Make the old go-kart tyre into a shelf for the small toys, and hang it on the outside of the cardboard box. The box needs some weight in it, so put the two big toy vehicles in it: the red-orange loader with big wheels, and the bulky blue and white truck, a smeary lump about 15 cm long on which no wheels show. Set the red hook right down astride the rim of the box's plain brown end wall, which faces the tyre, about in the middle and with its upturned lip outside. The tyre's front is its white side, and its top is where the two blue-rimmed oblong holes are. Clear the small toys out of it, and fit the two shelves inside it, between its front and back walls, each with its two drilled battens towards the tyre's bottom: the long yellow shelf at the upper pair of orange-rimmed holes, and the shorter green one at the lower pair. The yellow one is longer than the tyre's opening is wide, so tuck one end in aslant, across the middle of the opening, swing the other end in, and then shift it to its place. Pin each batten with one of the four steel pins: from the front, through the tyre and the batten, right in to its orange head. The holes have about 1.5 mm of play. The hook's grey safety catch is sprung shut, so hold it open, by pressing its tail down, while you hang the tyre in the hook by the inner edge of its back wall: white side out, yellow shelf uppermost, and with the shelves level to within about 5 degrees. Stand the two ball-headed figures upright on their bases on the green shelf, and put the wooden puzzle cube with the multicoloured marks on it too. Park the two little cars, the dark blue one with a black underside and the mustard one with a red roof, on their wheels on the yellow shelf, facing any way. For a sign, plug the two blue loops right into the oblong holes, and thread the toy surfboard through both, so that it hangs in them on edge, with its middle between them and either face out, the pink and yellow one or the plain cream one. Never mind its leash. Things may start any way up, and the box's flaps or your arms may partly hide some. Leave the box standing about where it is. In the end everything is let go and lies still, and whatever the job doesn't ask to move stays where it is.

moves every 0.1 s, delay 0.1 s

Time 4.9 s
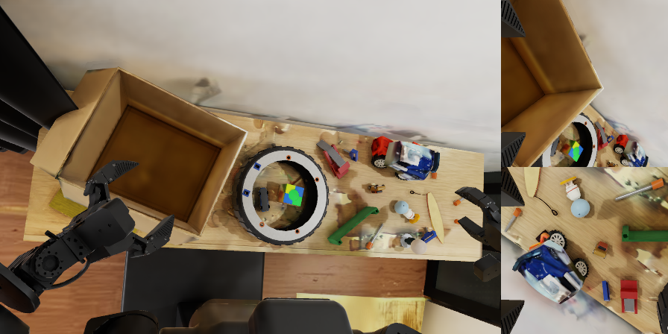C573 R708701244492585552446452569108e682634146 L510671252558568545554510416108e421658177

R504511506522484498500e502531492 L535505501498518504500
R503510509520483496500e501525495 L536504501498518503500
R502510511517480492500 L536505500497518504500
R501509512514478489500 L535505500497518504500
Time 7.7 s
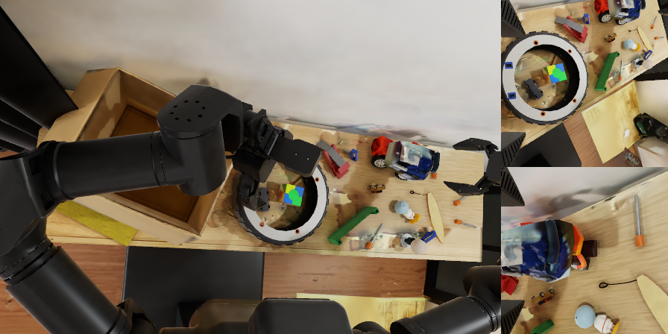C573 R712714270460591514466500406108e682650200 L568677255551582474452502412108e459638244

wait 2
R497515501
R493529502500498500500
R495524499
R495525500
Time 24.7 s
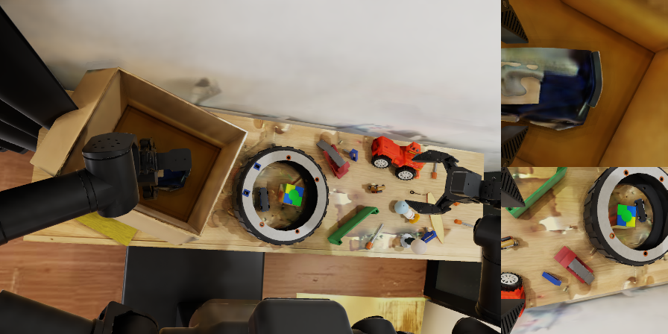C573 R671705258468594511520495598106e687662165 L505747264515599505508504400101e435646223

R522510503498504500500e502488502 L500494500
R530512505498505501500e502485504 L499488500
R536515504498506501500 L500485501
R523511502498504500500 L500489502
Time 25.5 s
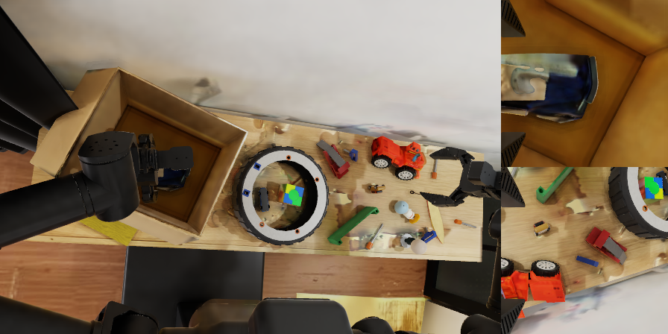C573 R691713263469594513531497595106e688657169 L505738264515599504508503400108e434643221

R516514501499503500500 L500481501
R512516501 L500482500
R511516499 L500482502
R509513500498502500500 L500485501
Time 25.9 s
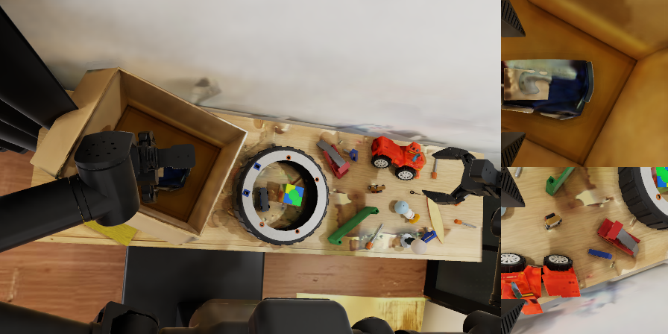C573 R698719264468594513535498594106e688656172 L505729264515599505508503400108e433640219

R507510500 L500488501
R506508500 L500491501
R505507499 L500492500
R505506499 L500493500
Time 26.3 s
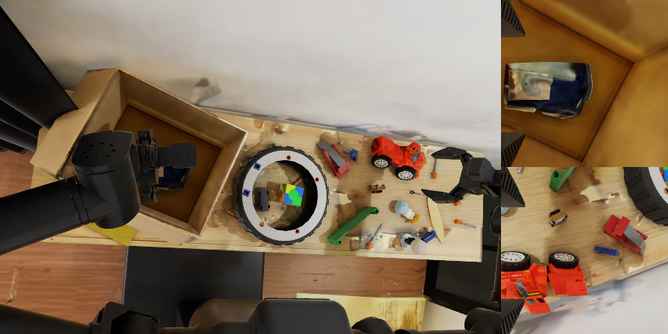C573 R701722264469594513536499593106e688655174 L505725264515599505508504400108e433638219

R504506499 L500494500
R504506500500501500500 L500494500
R504506499 L500494500
R503504499 L500495501
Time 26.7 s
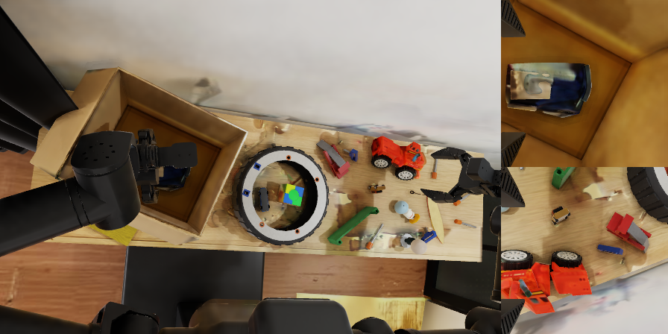C573 R702724265469594513536499593106e688654175 L505723264515599505508504400108e433638218

R502503499 L499497500
L499498500
hold
hold
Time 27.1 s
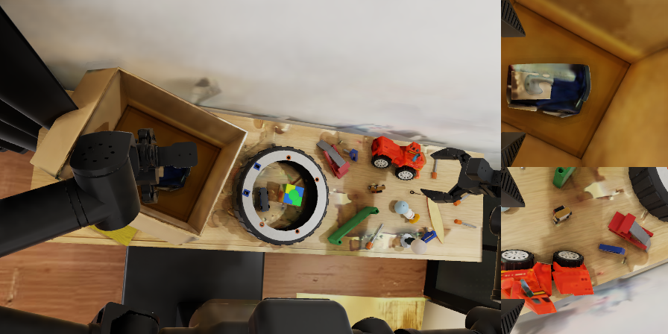C573 R703725264469594513537499593106e688654176 L505722264515599505508504400108e433637218

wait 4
R507496508500501500500 L498485503499500501474
R513493516499502500500 L496469505497500502474
R514495517 L495461510498500503478
R513500513 L495461510499500503488
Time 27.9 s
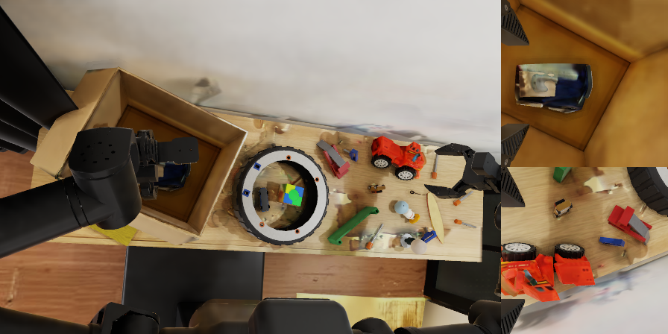C573 R706723269468594513538500592106e687652181 L504715265513599501507500400089e434634218

R510502508 L493461508499500503500
R508501505 L492461507498501503500
R504501503 L489460506497502503500
R503501501500501500500 L487458504497502503500
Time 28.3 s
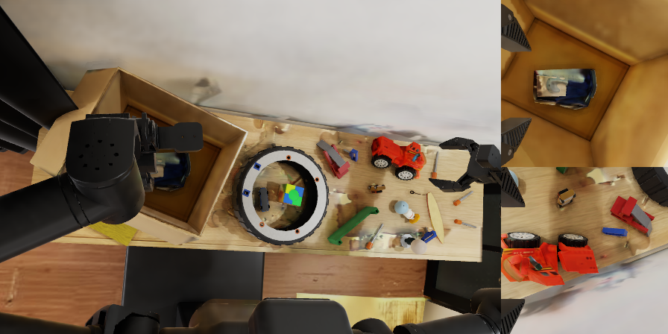C573 R709723272469594513538500592106e686649188 L501698266508600497506496400082e437626217

L492475503
L498492503
hold
hold
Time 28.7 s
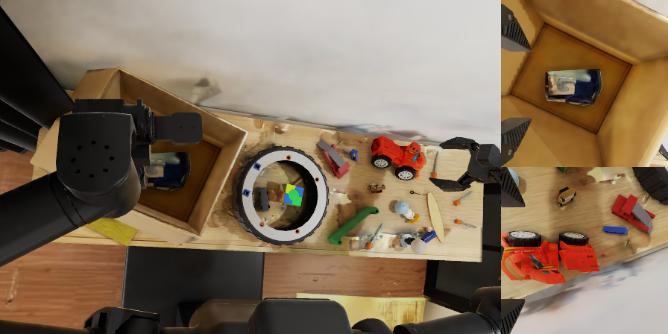C573 R709723272469594513539500592106e686649189 L498690267506600495505495400082e438621214

hold
R497510501 L492488498499502501500
R494520502 L485475496498505501500
R491525501 L483469497499505501500
R491525502 L478476492499506501500
R491524502 L473483486499508500500
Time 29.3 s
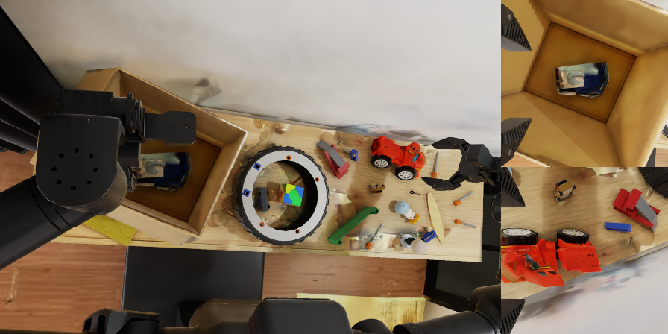C573 R707731274469594514540499592106e686650190 L492681265504600492497492400082e436620210

R492524501 L472487482499509500500
R495515500 L484493489500506500500e493498479
R497511499 L484497488501505499500e492502477
R497511501 L473497483501506499500
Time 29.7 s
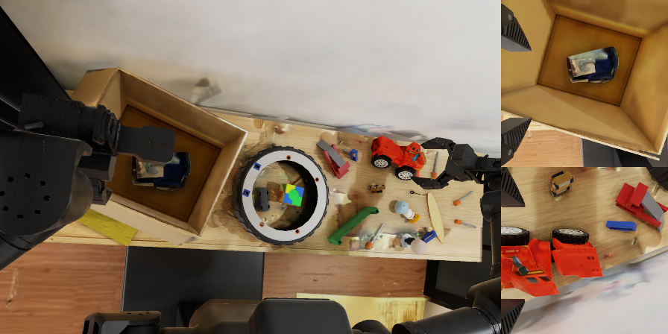C573 R705738274469594514539500592106e685651192 L483676259503599490486491401082e431624201

R496511500 L478499483501507498500
R496510500 L480500483501506498500
R496510501 L474500480502506498500e493502460
R497508501 L479500485502503499500
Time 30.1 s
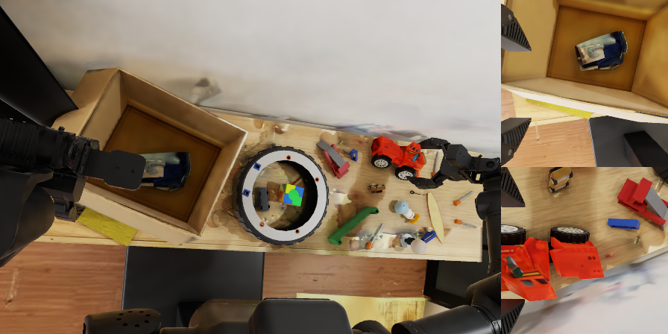C573 R704742275469594514539500592106e685652193 L473676252504600491476492403082e425630191

R499504500499499500460 L479501484503502498500
R499501500500499500460 L475503480503503498500
R499501500500499500460 L480501484502502498500e508482459
R501490499500499500460 L480506484503501497500e514476457
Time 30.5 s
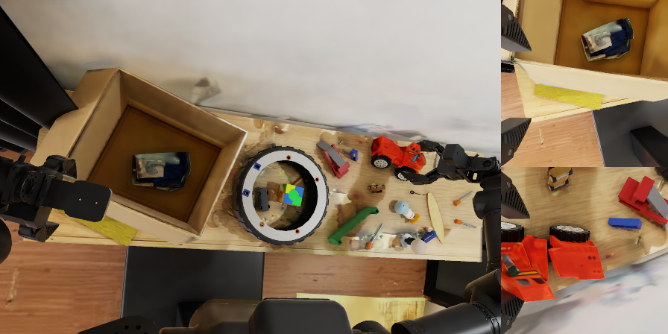C573 R703743275468594514539500592083e685653194 L464676245506600494472496404082e424631176

R503482497499500500460 L475510483503500497500
R503478500501500500460 L477510483502500497500
R501482504502500500460 L485507489502500498500e512488477
R501484503 L490510495502500498500e512483485
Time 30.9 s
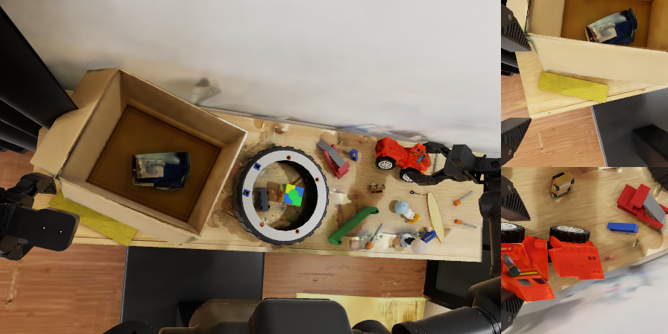C573 R705738274469594513539501592081e685651192 L456679239510599498470501405082e429626161

R501485502 L491513496
R500486502 L493513496500501499500
R500488502 L495510498
R500490502 L496507499e506490497
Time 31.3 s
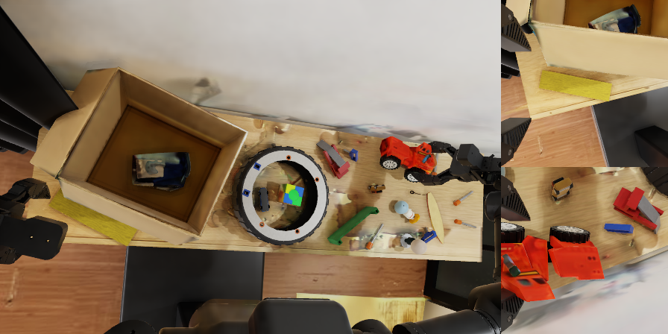C573 R705734273469594513539500592081e686651190 L453684237511599500469503405082e431623157

R500491502 L496506499500500499500e507488498
R500492502 L496506498
R500493502 L497506498500501499500
R500493502 L497505499
